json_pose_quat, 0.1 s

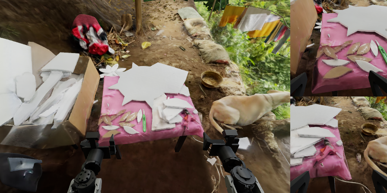R 447 -259 158, 94 -2 -35, -2 -100 1, 89. L 441 251 155, 93 0 -36, 1 -100 1, 89. Base. Camera 159 61 767, 65 -1 -76, -1 -100 0
{"right": {"position": [0.447, -0.259, 0.158], "rotation": [0.010, 0.820, -0.006, 0.572], "gripper": 0.089}, "left": {"position": [0.441, 0.251, 0.155], "rotation": [0.000, 0.826, 0.005, 0.564], "gripper": 0.089}, "base": [0.000, 0.000, 0.000]}

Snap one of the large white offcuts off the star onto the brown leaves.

{"base": [0.010, 0.000, 0.000]}
